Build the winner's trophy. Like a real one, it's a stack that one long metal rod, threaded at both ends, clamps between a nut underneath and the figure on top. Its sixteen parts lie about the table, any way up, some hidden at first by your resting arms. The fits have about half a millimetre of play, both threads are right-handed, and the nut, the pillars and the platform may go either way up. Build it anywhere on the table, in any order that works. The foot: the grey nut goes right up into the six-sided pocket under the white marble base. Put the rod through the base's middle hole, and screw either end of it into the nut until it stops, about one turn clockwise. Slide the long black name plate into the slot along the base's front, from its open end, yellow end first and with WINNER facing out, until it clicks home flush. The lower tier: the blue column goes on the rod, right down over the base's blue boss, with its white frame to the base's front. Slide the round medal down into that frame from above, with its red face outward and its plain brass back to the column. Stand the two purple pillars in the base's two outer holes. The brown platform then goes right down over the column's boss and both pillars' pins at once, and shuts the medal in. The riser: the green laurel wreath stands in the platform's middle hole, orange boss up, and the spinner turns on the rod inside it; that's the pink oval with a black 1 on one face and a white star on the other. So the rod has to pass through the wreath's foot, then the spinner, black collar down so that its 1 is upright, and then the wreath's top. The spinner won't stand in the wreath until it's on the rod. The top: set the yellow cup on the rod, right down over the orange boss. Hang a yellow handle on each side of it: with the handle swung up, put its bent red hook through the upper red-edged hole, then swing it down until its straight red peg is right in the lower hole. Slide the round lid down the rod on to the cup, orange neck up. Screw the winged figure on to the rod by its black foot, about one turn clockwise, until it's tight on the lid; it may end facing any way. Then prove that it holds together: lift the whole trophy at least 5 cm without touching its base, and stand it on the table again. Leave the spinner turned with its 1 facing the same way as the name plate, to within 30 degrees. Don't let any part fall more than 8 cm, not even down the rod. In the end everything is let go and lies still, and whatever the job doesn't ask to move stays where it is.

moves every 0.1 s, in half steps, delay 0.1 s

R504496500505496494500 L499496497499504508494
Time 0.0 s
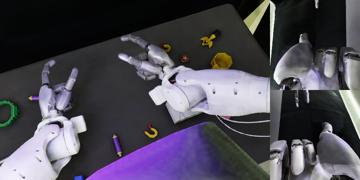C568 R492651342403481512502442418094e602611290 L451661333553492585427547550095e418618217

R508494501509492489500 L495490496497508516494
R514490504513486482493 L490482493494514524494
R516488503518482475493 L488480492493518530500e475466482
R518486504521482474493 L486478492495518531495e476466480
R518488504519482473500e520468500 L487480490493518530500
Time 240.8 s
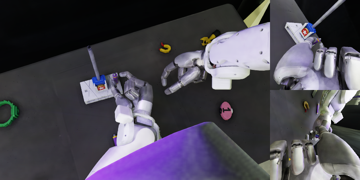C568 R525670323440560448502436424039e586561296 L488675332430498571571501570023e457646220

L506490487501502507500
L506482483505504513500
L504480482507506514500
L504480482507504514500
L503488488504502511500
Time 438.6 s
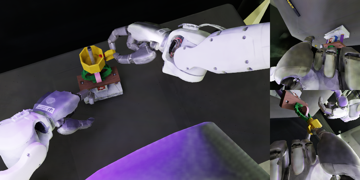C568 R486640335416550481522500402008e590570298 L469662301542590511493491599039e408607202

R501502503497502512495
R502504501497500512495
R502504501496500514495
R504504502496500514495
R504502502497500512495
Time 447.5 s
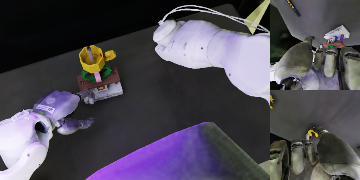C568 R531693373525597502506501400025e560592300 L469662301542590511493491599040e408607202

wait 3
R497488497499502502490 L502498496503504503500
R494478493497504503490 L502496495505508504500
R494472493495506502490 L503496493505508502500
R495474491495506502490 L501496492505508502500
R497484497 L501498494501506503500
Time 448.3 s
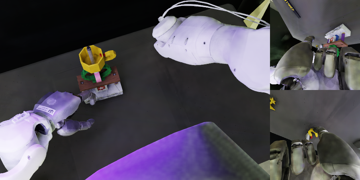C568 R529688371523597498503497400025e560588300 L470661300540591512499487599040e408606201

R496486494497504503490 L502498495503506503500
R493482486491506505490 L503496493505510504500
R490480484491508505490 L502494490506512505500
R490480484491508505490e494478499 L504494491506512505500
R490480484491508505490e495478498 L504496491506512505500
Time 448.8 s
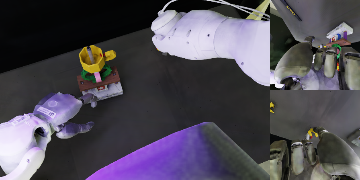C568 R527684368519598491497491400025e561584300 L471660298537592512509484598040e407605200

R492484490494506504490 L503496493505508504500
R492488488491508505490 L501496492505508504495
R490486484489508506490 L502494490506512505495
R489482482490508507490 L505494489506514505500
R489482482490510507490 L505494489506514505500
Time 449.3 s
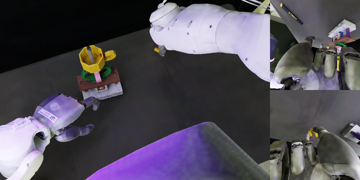C568 R524680363513597481491482402025e561580300 L472659295534593514519479596037e407604199

R490484484491510505490e491484496 L502494490506512505500
R490486484491508505490e488484497 L502494490506510505500
R486484483490508507490 L505494489506512505500
R489484482489508506490 L505494489506514505500
R489482482489508506490 L503494488506514505500
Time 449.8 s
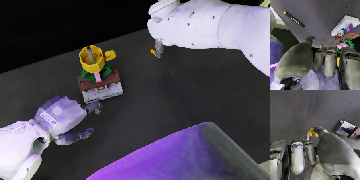C568 R520675358504595470484472405025e561576300 L473657292531594516533474591037e406602198

R490484484491508505490 L502496490506512505500
R490486484491508505490 L504496491506512505500
R489484482489510506490e489484495 L505494489506512505500
R489484482489510506490e487480494 L503494488506512505500
R486482483490508507490 L502494490508514506500
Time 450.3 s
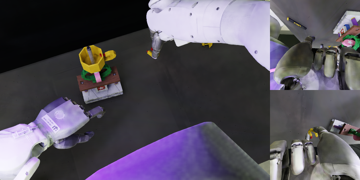C568 R517672354497593462478463410025e562573299 L474656290529594518543471585037e406601197

R490486484491508505490 L504494491506512505500
R491486485491508505490 L504494491506512505495
R489484482489508506490 L504494491506512507495
R489482482489508506490e489482495 L506494492506512507500
R488484483490510507490e485480493 L506494492506514505500
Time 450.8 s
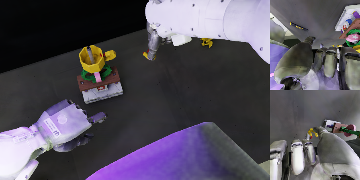C568 R514667350489588454474453416025e562570299 L475654288525595520554469578032e406600196

R488486483491508505490 L505494494506512505500
R490486484491508505490 L504494495504512506500
R489484482490508507490 L507492499504514506500
R489482482489508506490e492484494 L506490501506514507500
R489482482489510506490e486482492 L507490499506514507500
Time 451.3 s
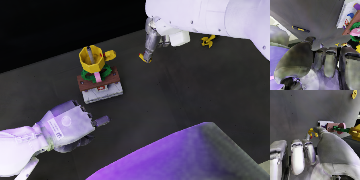C568 R511663345480583448470444423025e561567298 L476652287523595522565469569032e406599198

R487484485491508505490 L507492499504512506500e498480514
R490486484491506505490 L508492501504512506500e499478517
R489484482490508507490 L507490503505512509500
R489484482489510506490 L510492502505512509500
R489484482489510506490e486484492 L510490502505514509500
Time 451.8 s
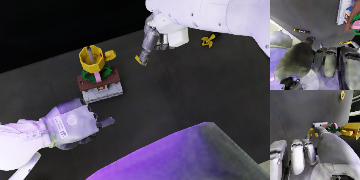C568 R507659340471576442468435431025e560563297 L478650287519595523574471560032e405595202

R490486484491508505490e481482489 L508492501504512506500
R488484483491506505490 L507492503504512506495e500474520
R489484482489508506490 L507492503505514509495e501466522
R489484482490508507490 L506488505505512509500
R487484481490508507490e493484492 L510490502504512506500
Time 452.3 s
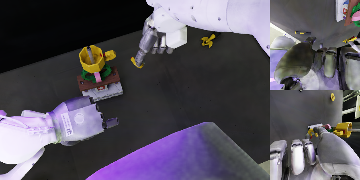C568 R504655336462569438467428440025e559560295 L480648287515596525583474549026e406591207

R488484483491508505490e486484492 L508492501504512506500
R488484483491508505490 L508492501505512509500e503468521
R489484482489508506490 L507490503505514509500e504458524
R489484482489510506490 L508488506506514507500
R489484482489510506490e491486491 L510490502504514506500
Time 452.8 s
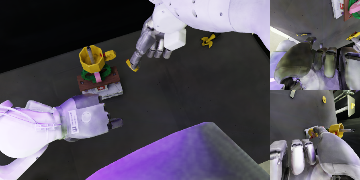C568 R500651331452559435466420451025e559557294 L483645288511596527590479537026e407584212

R490486484490508507490e487486490 L508492501503512508500
R488486483491506505490 L507492503503512508500e508462521
R488484483490508507490 L507492503503512508500e510454522
R487482481490508507490 L509488504506512507500
R489484482490510507490 L510490502506514507500
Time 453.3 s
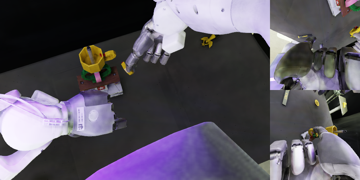C568 R497647326445551434467414460025e558555293 L485643289508595529595483527026e409578216

R490486484491508505490e491488491 L508492501503512508500e511466518
R490486484489508504490e487488490 L507492503503512508500e515456520
R487484481489508506490 L509490504506514507500
R489484482489510506490 L510490502505514509500
R489484482490510508490 L508490501505514509500e518460519
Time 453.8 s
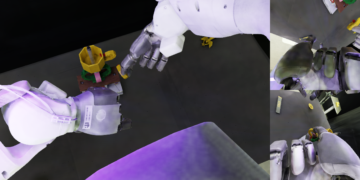C568 R494642321436541435470409473025e558552291 L487641289505595532599490513026e412570221

R491488485493508506490 L505492502504512506500e519454515
R491488485489510506490e496490494 L509488504505514509500
R491488481483514508490e498492495 L514486504506520511500
R491488476483514508490 L514486504508522512500
R497494479480518511490 L516488507509524515500e539446526
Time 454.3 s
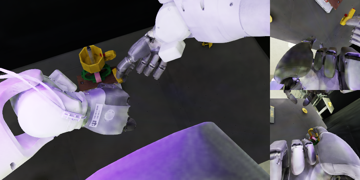C568 R492640317427529438473405486025e560550291 L490638290502593536600498499026e417563226

R501502478475520511490 L519488511510530518500e553432533
R504506477474522510490 L516500514509524515500
R505508478474522510490e511506505 L511518514504516511500
R505508478475524511490e509506504 L505514509500508504500
R506508476475522511490 L502504501e528464506
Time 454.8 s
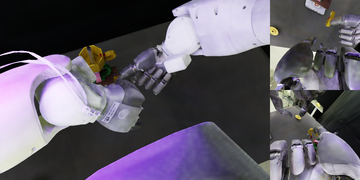C568 R492641310413508451483402514025e565552293 L493639293499591541598509481026e425554232

R505506489486512507490 Le532454502
R502506490486512507490
R503504484481516509490
R504504486484514506490 Le524472500
R503504488486514507490e503506503 Le537458501
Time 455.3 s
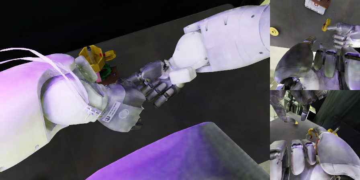C568 R493642307407495463493405531025e569555295 L493639293499591541598509481026e430549233

R504506486484514506490e503508503
R504506486484512506490
R501502492489508504490 Le537464501
R501502492491508505490 Le548454502
R502502490489510506490
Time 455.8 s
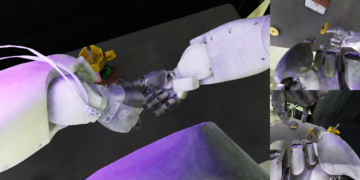C568 R494644304404486475502410543025e572557296 L493639293499591541598509481026e437543234

R502504490489510506490
R501502492489508504490 Le539468500
R501502494490508502490 Le546464501
R502502496495504502490
R502502496497504503490
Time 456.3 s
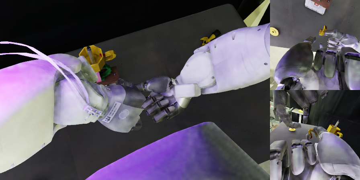C568 R494644302403482482507413550025e574559297 L493639293499591541598509481026e442539234

R501502494494506504490
R501502492492506503490 Le535478501
R502502495492506503490 Le533478500
R502500495491508505490
R501500494491508505490
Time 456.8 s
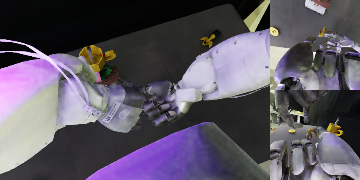C568 R495645301403478489512417554025e575561297 L493639293499591541598509481026e445537234

R501502494494506504490
R501502494494506504490
R502502495492506503490
R502502495492506503490
R500500496
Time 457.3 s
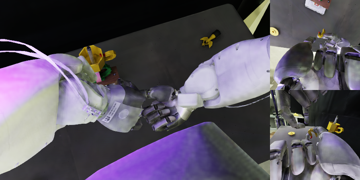C568 R495646299403475496518421559025e577563298 L493639293499591541598509481026e445536234

hold
hold
hold
L498506504
L499512506
L500514504499500502500
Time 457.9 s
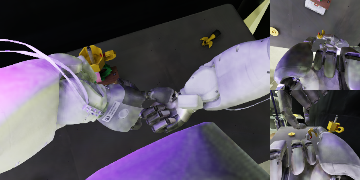C568 R495646299403475497518422559025e577563298 L493640294499591541598509481026e446537235

L500514504
L500512504
L500510504499498502500
L498510504
L499508502
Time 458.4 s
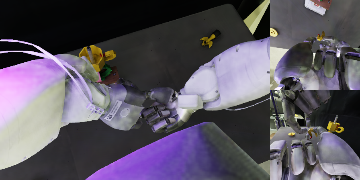C568 R495646299403475497519422559025e577563298 L493643295498591540598510482026e447538237

L499506502
L498506504
L498508504
L501508503
L501508503
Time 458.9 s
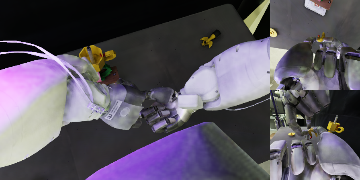C568 R495646299403475497519422559025e577563298 L493644295498591540598510482026e447539238

L499508502
L499506502
L498506504
L498506504
L499506502
